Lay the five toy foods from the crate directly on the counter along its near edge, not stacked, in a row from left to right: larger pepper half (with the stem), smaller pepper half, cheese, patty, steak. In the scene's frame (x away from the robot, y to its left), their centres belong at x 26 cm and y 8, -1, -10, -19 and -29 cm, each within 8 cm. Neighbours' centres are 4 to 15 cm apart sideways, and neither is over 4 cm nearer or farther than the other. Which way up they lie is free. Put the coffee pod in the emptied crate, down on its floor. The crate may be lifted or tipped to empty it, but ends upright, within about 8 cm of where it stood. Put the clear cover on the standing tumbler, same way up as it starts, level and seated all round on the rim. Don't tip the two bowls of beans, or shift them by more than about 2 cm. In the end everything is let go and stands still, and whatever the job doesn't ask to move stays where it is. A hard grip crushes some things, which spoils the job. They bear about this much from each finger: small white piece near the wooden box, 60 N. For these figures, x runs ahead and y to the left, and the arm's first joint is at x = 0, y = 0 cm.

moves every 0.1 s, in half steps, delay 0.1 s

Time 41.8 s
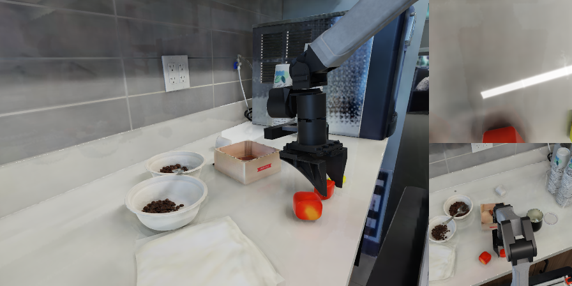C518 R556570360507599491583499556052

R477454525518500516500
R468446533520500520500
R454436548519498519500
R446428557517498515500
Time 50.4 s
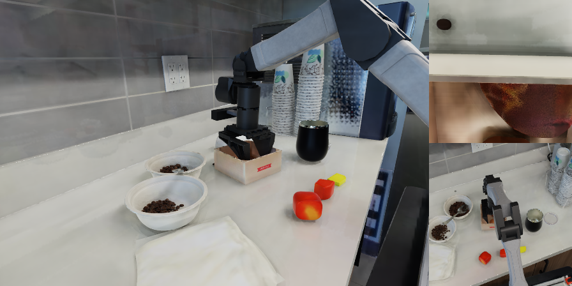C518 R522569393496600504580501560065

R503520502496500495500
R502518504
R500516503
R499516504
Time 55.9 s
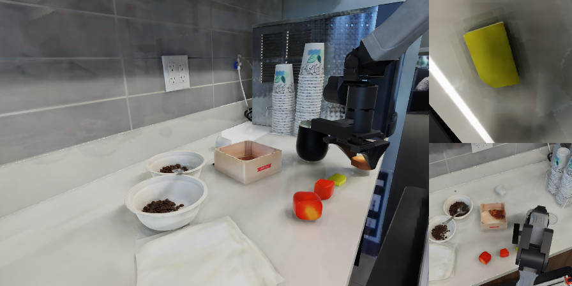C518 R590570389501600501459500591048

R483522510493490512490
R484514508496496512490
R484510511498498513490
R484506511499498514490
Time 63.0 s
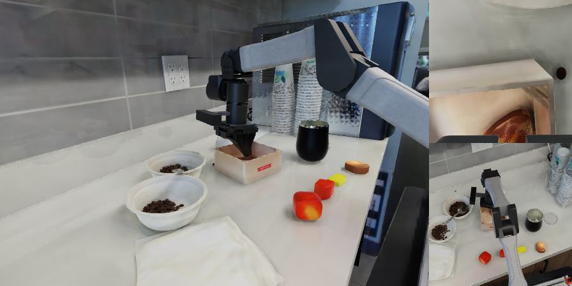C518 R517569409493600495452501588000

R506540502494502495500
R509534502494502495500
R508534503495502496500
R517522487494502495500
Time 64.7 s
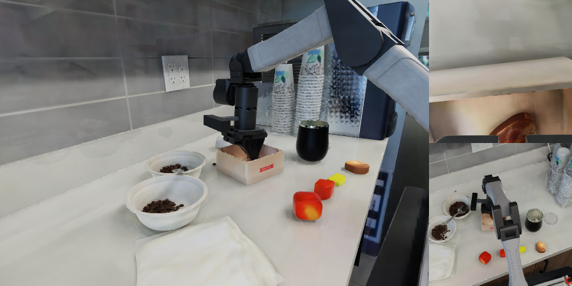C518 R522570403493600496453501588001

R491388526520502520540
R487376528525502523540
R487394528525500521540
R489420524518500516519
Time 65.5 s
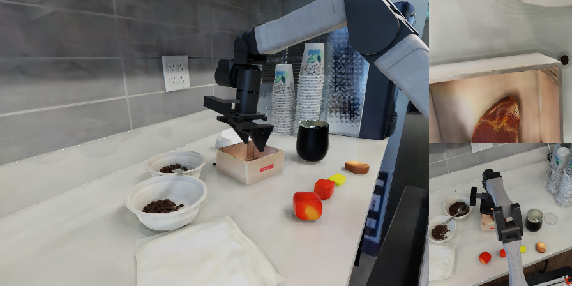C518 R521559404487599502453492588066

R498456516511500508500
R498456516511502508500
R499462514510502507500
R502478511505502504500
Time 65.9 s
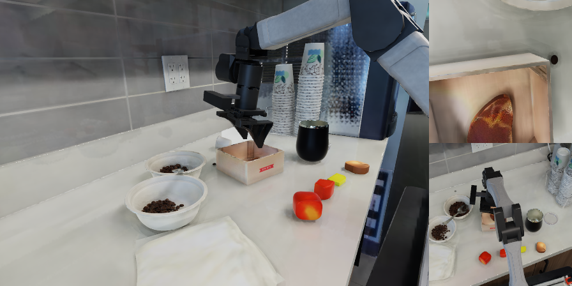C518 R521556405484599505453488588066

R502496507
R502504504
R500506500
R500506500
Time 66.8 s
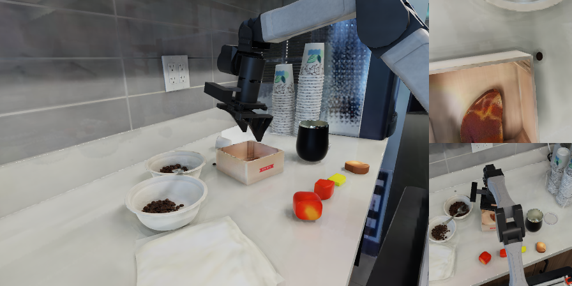C518 R520552407482598508454485588066

R502510497
R504526495493498502500
R505542494490498507500
R508568489486498502500
R514584478480498493500
R508586476480498490500
R508592476478498489500
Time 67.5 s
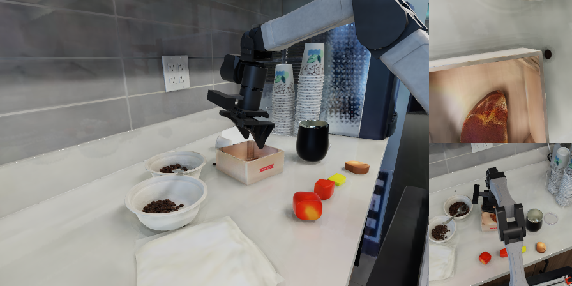C518 R522559407482598504455488588066

R508580476483498490500
R507562480486498492500
R506546482489498494500
R505542484490498497500
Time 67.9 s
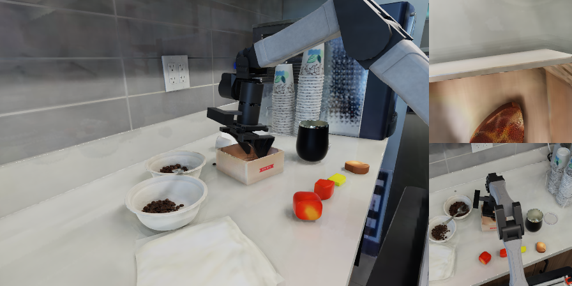C518 R523568406486599498454496589066

R505540484490498497500
R505540484491498496500
R505540484491498496500
R505540484490498497500
R505540484490498497500
R505540484490498497500
R506540482491498496500
R507540480489498494500
R507538480489498494500
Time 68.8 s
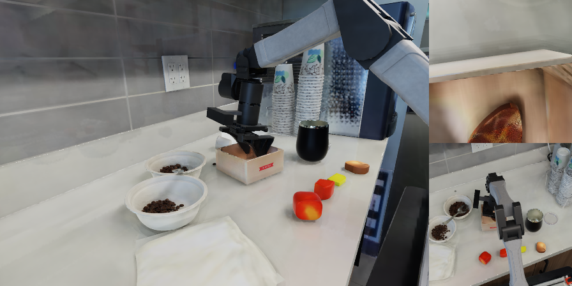C518 R522568406486599498454495589066

R508538479489498494500
R508538479489498494500
R508538479489498494500
R508538479489498494500
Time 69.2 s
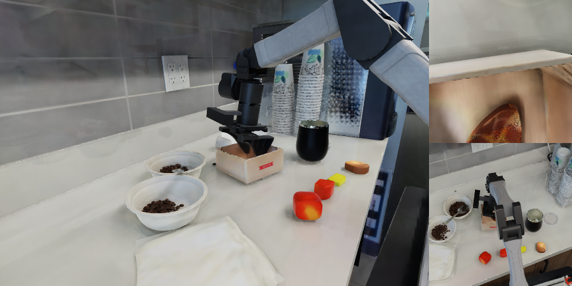C518 R522568406485599499454494588066

R500500500500500500500
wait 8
R496498495
R494494491500498500500
R493496485498498499500
R497496480498496496500
R497496483
R498494486
R498494486
R498496486
R498496486
R498496486
R498496486
R498496486
R498496486
R498496486
R498496486
R498496486
R498496486
R497496488
R497496488
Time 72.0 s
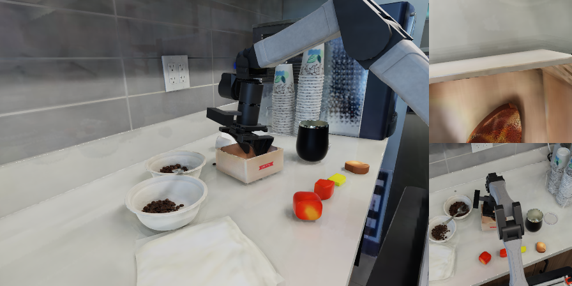C518 R522568406486599499453494588066

R495496486
R493476490502498501500
R490456493505498506500
R490442490507498508500
R487428491512500511500
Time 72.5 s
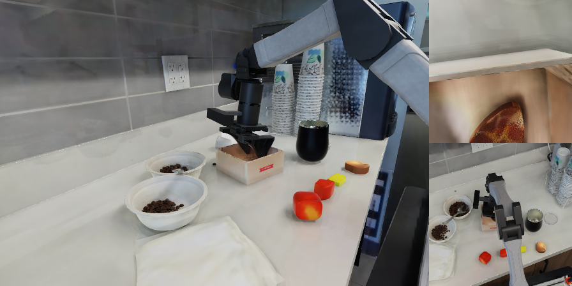C518 R523568406487599498453495588066

R487412488515500513500
R485390494520500517500
R482394501520502517500
R485410504517502515500
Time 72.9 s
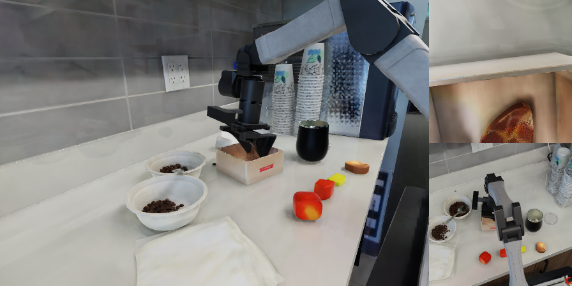C518 R523565403486599499452495588066

R489430504512504511500
R490440503511504508500
R489440504512502511500
R488440506512502511500
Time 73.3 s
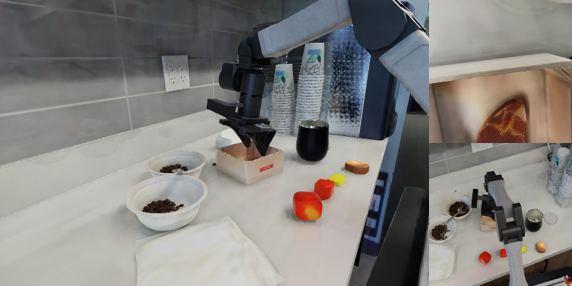C518 R522562403485599500452492588066

R490442503511502508500
R492454504510502507500
R494472505506502505500
R498488506
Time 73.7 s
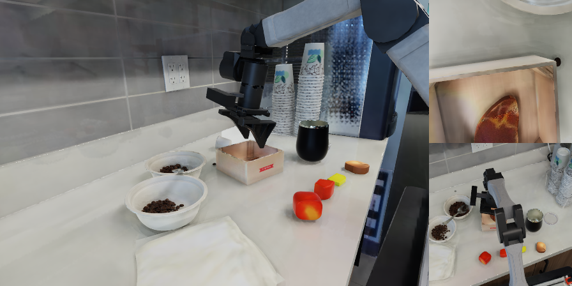C518 R521555403481598504453487588066

R500496507
R500498507
R499500504
R500504503
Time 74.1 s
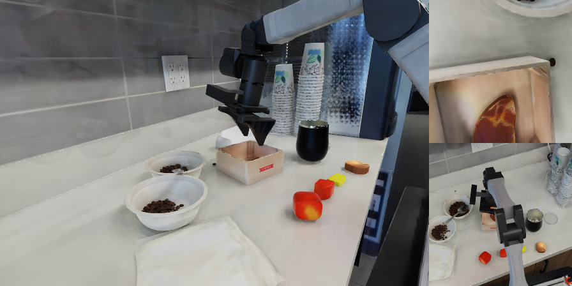C518 R521554403480598505454486588066

R500504503
R500504503
R500504503
R502504501
R502504501
R502504501
R502508501
R503512500
R506530502496498499500
R511548506491498498500
R512566501488496496500
R515582496483496493500
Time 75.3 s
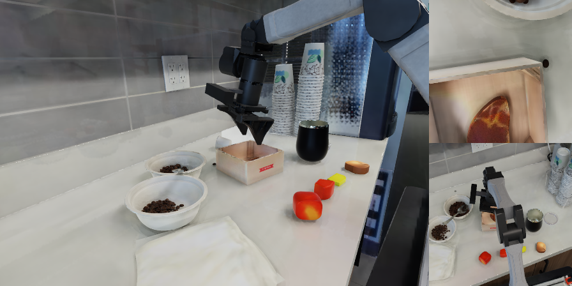C518 R520554405478597506454484587066

R516588489480496490500
R515586483481496489500
R512566484486496492500
R512550487486498495500
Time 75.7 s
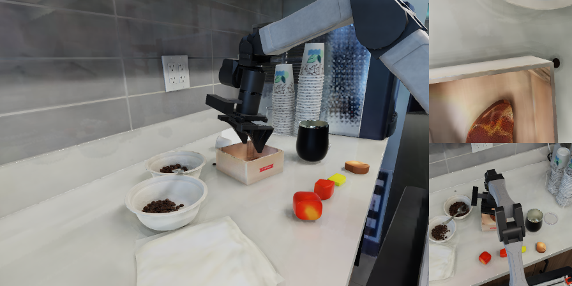C518 R521561405481598503453488588066

R511542486488498496500
R511542488488498496500
R511540488489498494500
R511540488489498494500
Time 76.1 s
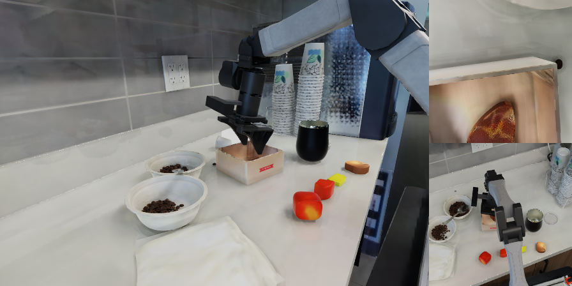C518 R521562405481598502453489588066

R511536488491498496500
R510524490492498497500
R502510497
hold
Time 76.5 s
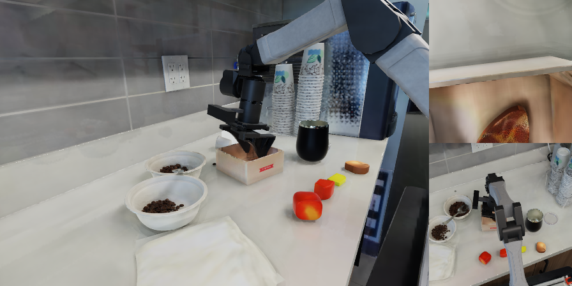C518 R522566404483599497452494588066

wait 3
R500510500498500499500
R502522497498500496500
R504528495496500495500
R504528495496500495500
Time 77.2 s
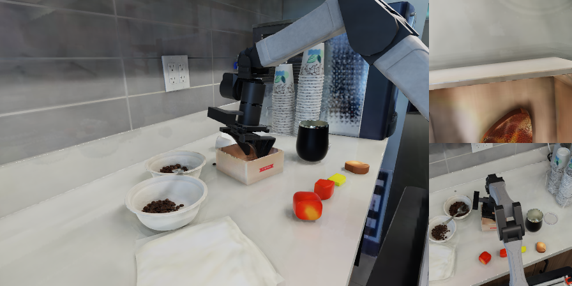C518 R522568403484599496452496588066

R504526495496500495500
R504524495
R502516497
R502508497
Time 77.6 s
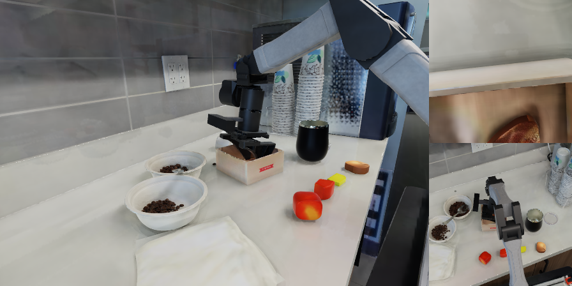C518 R523572403486599494452499588066

R502506497
R502506497
R501504498
R501504498
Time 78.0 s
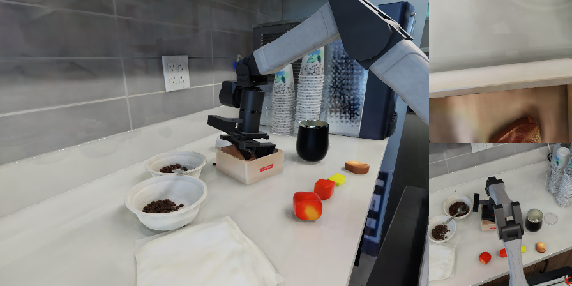C518 R523573403486599494452499588066

R501504498
R501504498
R504504498
R503502500
R503504500
R503504500
R501504498
R504504498498500499482
R504504498498502499482
R500502500498500499491
R499502502500500500495
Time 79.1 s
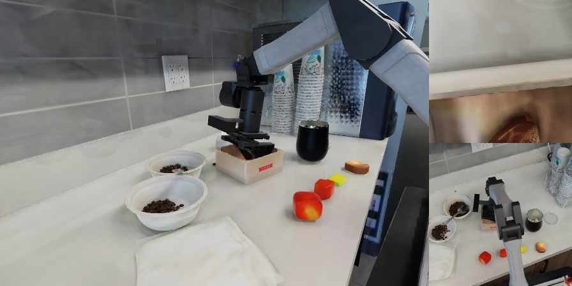C518 R523573402486599493452499588054

R499502502500500500495
R499502502500500500495
R499502502500500500505
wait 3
R498486503503500502500
R495470506506500505500
R488448506510500507500
R481426506514498511500
R477390508521500518500
R473354510528500526500
R463322510535500531500
R455310507538500533500
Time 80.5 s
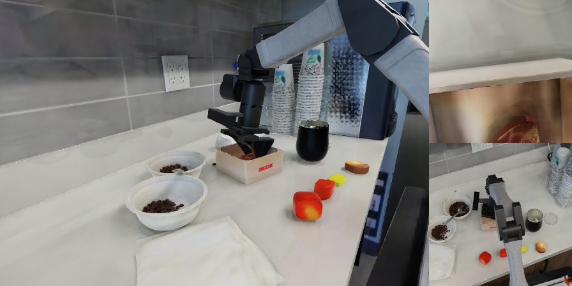C518 R522566403482598498452493587054

R458318496531508528500
R464322491528514526500
R521314485519542521500
R574302480515568521500
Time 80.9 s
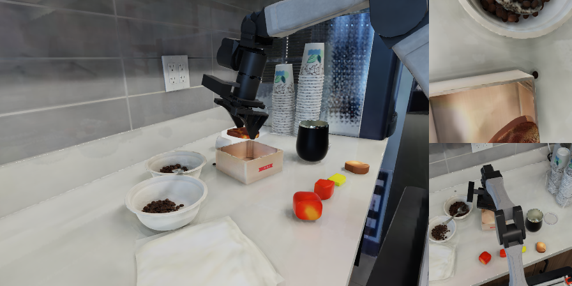C518 R517548402473596508456480587054

R620346492508584516500
R646398508506590512500
R666456521500590507500
R666494521496586505500
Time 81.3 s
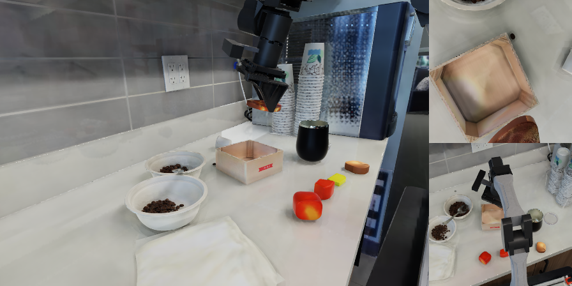C518 R533532402475595519491478597054

R655500519498582506500
R649488518501578508500
R646476521507578510500
R646472521511576513500
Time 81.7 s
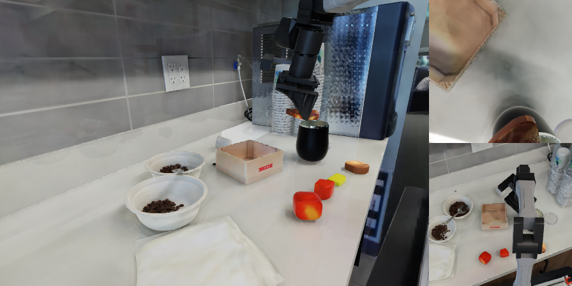C518 R559540407485597521533485593054

R647476519511576513500
R647480516509574512500
R642494510508576513500
R637506506508578516500
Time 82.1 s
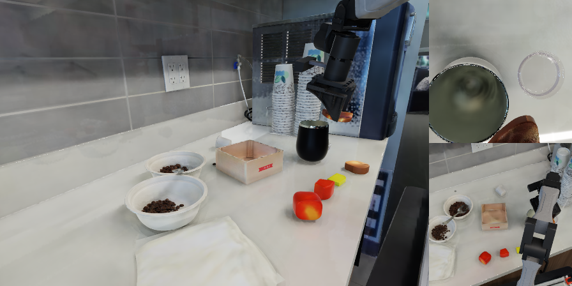C518 R585543412491596526569487572054

R602550496504574515500
R569590491498570513500
R527602483486552512500
R503602485478534509500
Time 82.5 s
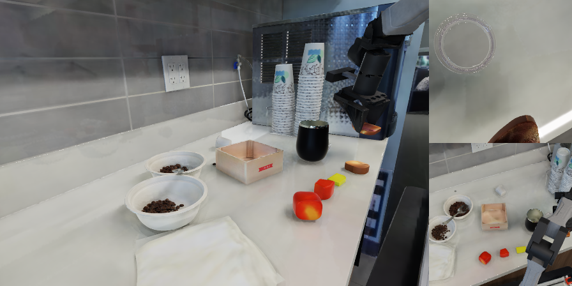C518 R603556414497595530591490540054

R496576485480520507500
R497552488485512504500
R497526490490508503500
R499516494493506502500
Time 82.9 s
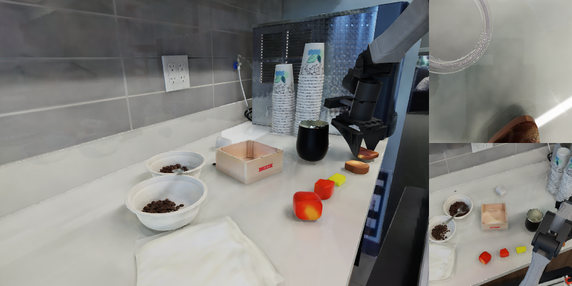C518 R603572411497599516595498532054

R500504497
R501500498
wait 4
R501500498499504502514
R501500498499504502512
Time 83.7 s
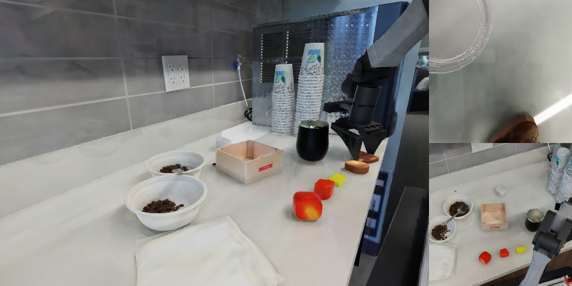C518 R603574411497599514595498532055

R500500497499504502509
R494502495
R494502495
R494502495
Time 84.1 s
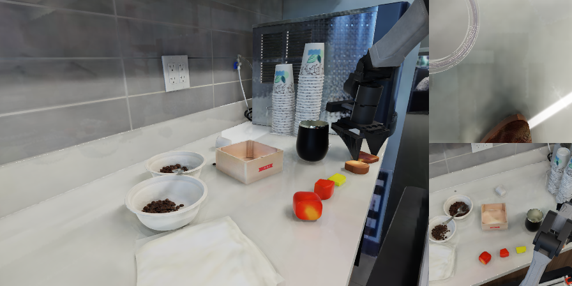C518 R604573411497599515595498530066

R494486501503502502500
R494472505508502503500
R494460518513502502500
R496446532519500501500
R493426547521518505500
R492404561524536511500
R477392578526560519493
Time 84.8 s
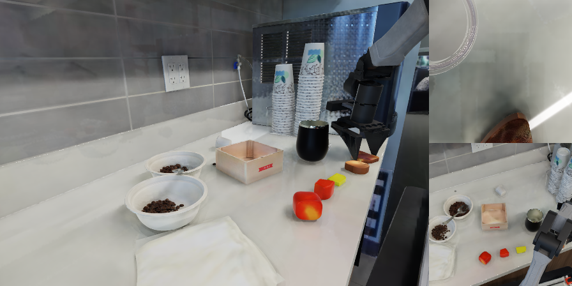C518 R603571412497599515597499526066

R462396579522576524493
R445408574516590529489
R439420569511598533493
R434430563506602536486
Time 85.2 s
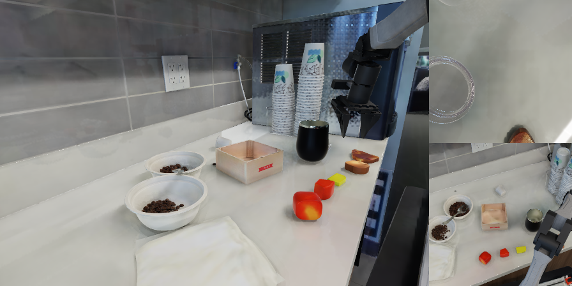C518 R598559422494597524599509488050

R426430560504602538495
R429434552501598536481
R435440544498594533489
R458452534501566523493
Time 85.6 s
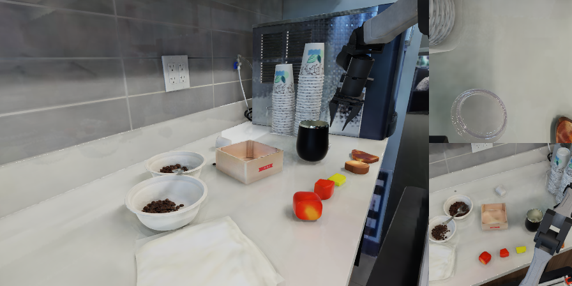C518 R589554428491596525578522442026

R475460527505540514506
R490464520508518506500
R495464516509508502500
R497464515510502500500
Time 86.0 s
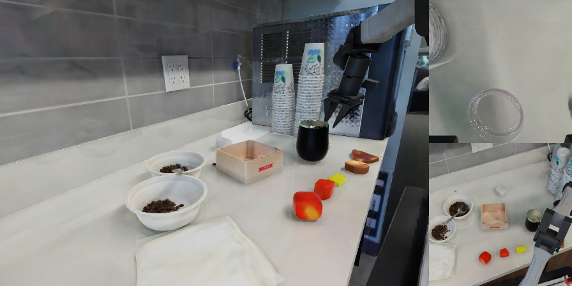C518 R585553430490596524561525425026

R497464515510500500500
R496468512510498500500
R498476506508498499500
R499482502
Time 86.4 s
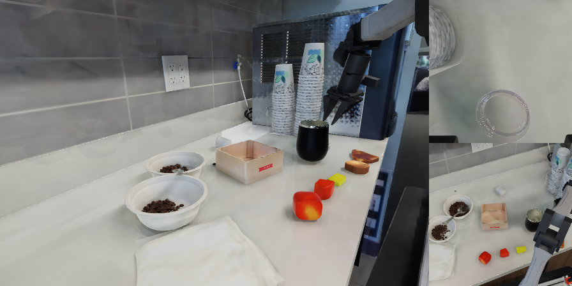C518 R585551432490596527560527425026

R499484502
R502484501
R502484501
R502484501
R502486501
R502494501
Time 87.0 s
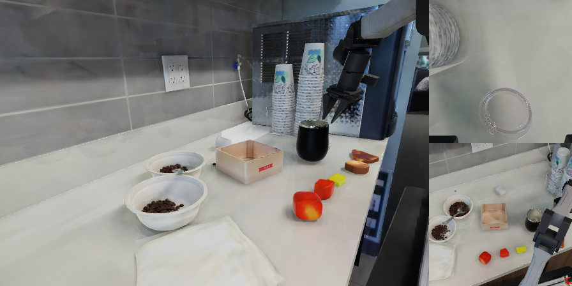C518 R584549432489595528561529426026

hold
R501506498
R501506498
R501506498
R502506497
R502506497
R501506498
R500506497
R500506497
R501522496493506500500
R502540497487512501500
R502570494480522500500
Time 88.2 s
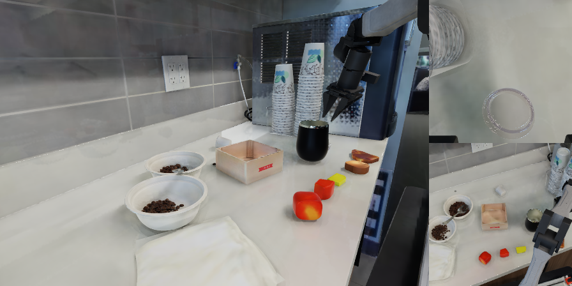C518 R584548432490595529561530426026

R502600494473532503500
R504624488467532501500
R503630482463528500500
R503608482468520499500
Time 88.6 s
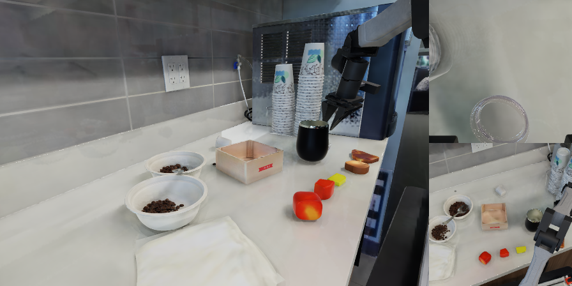C518 R585558432492597522552523418026

R502584484477512498500
R502562487481508499500
R501556486484506498500
R501550488486506499500
